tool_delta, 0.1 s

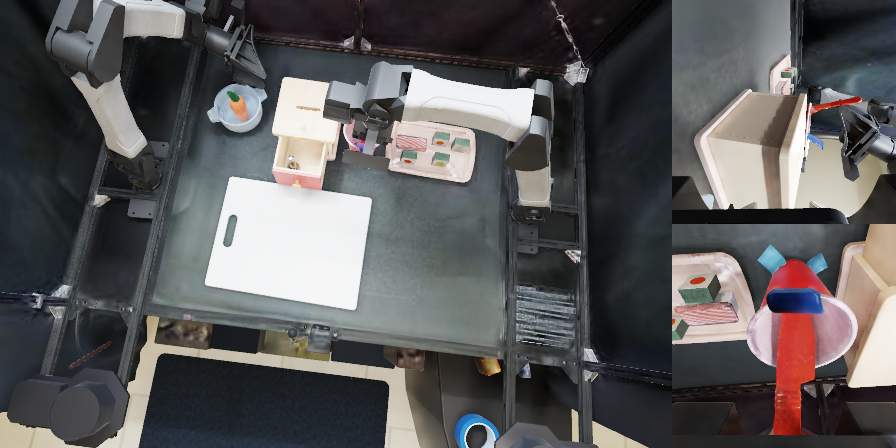R 99 764 460, 7 90 44, -97 -3 22, 21. L -171 834 544, 91 25 -32, 24 -97 -6, 45. Camera 954, 1 97 23, 100 -1 0

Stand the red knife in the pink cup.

R507501511502499496479 L500500500500500500499
